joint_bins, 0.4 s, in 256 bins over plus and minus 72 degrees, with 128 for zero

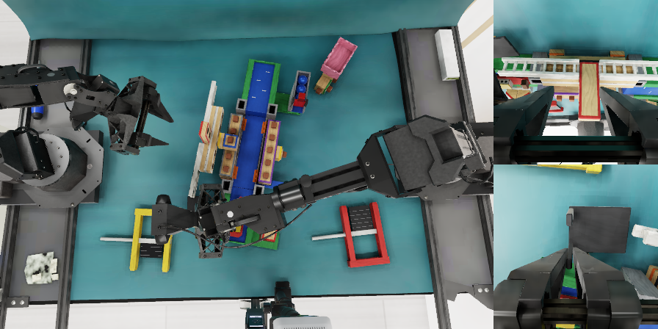R joints 15 42 -25 -4 58 17, -144 103 63, -1 28 -96, 100 0 -1, 4. L joints 22 -27 50 -26 44 -132, 49 183 159, -12 -51 -86, 98 -19 -2, 47. Camera -164 7 800, 21 0 -98, -2 -100 0

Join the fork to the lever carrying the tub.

128 128 128 128 128 128 0 128 128 128 128 128 128 196
